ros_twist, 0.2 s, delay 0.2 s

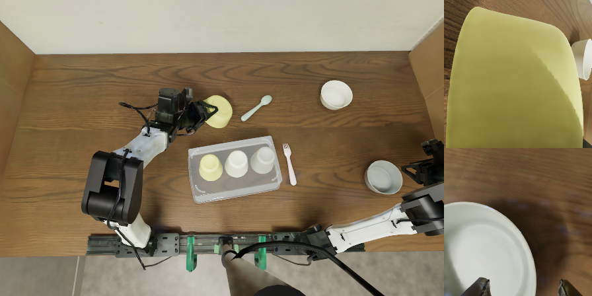R 234 -604 98, 41 32 -86, 34 -92 -18, 35. L 424 46 124, 45 -73 -51, 13 -51 85, 46. Camera 33 15 910, 32 0 -95, -1 -100 0

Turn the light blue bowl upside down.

right_twist: {linear: {x: -0.003, y: 0.001, z: -0.004}, angular: {x: 0.01, y: 0.01, z: -0.01}}
right_gripper: {position: 0.036}
left_twist: {linear: {x: 0.000, y: 0.000, z: 0.004}, angular: {x: 0.00, y: -0.02, z: 0.00}}
left_gripper: {position: 0.003}
